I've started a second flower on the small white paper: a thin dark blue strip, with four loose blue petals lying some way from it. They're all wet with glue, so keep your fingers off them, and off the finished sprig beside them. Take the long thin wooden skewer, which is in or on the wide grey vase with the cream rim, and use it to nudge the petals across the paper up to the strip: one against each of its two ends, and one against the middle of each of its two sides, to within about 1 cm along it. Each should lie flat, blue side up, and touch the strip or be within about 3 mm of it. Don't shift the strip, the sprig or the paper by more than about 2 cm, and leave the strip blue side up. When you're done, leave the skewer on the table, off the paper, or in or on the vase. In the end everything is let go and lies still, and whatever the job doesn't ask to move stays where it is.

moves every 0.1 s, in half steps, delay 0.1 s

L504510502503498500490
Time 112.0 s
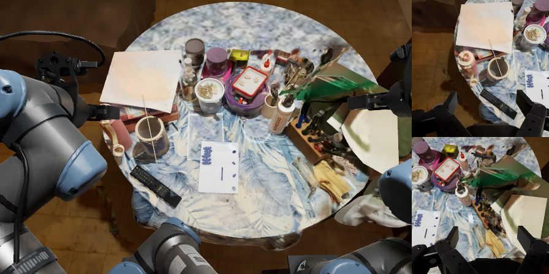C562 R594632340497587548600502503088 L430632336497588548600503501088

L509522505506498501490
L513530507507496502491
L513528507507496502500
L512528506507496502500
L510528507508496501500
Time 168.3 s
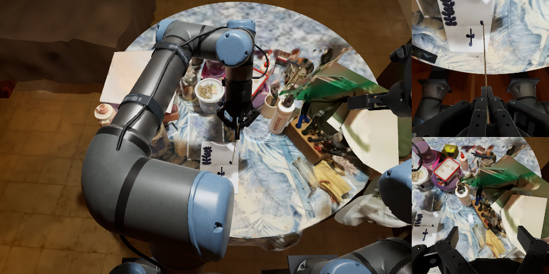C562 R594632340497587548600502503087 L520678342499580440600501500002

L492498499
L494498499
L497500500
L497500500
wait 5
L503498500
L506498501
L506498505
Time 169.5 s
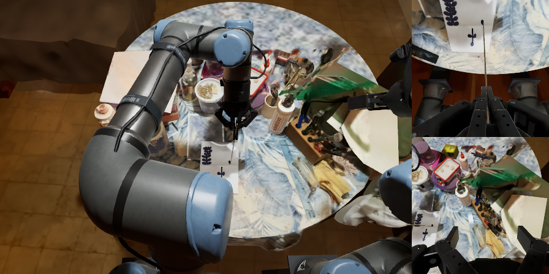C562 R594632340497587548600502503087 L519678342499580440600501500002

L508500507
L504502512
L503502513
L499502508
L497502502
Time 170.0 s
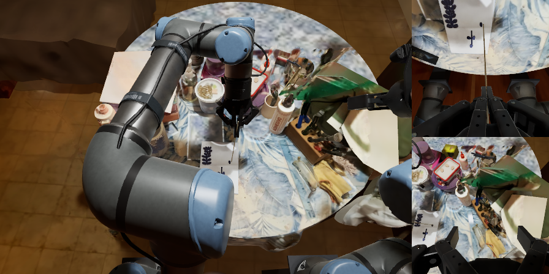C562 R594632340497587548600502503087 L519677345499580440600501500002

L493502498
L490500497
L489500499
L489500499
L490500497
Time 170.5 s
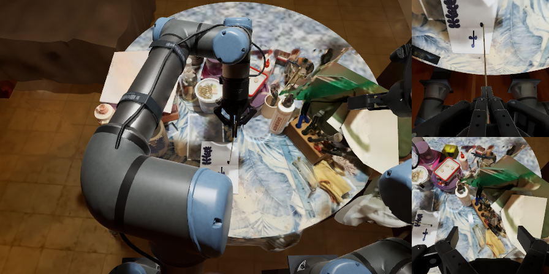C562 R594632340497587548600502503087 L517678344499580440600501500002

L490500497
L493500498
L493500500
L494500499
L494500499
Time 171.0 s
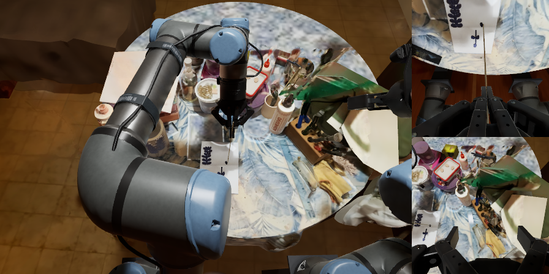C562 R594632340497587548600502503087 L515678344499580440600501500002

L496500498
L494500499
L494500499
L494500499
L494500499
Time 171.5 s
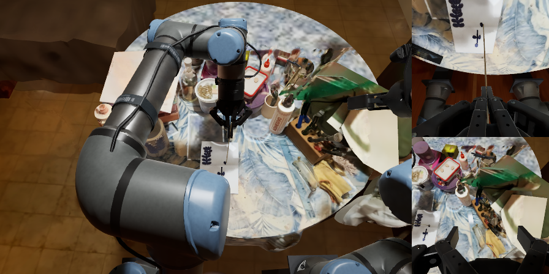C562 R594632340497587548600502503087 L514678344499580440600501500002

L494500499
L494500499
L494500499
L496500498
hold
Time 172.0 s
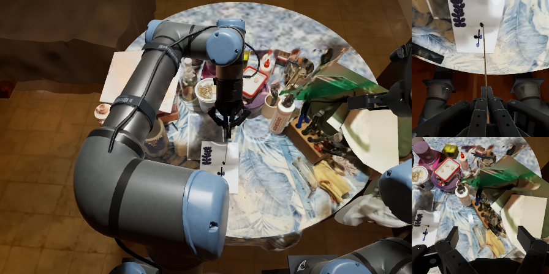C562 R594632340497587548600502503087 L513678343499580440600501500002

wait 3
L502500503
L504500505
L502500506
L499500506
L496500505
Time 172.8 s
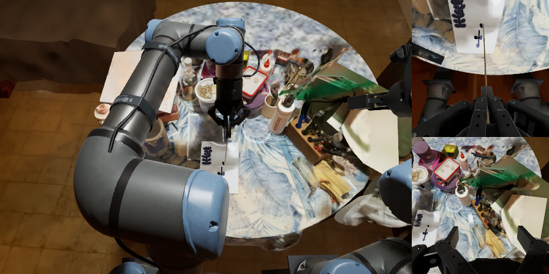C562 R594632340497587548600502503087 L513677344499580440600501500003

L493502508
L496502505
L497502502
L498502497
L497502492
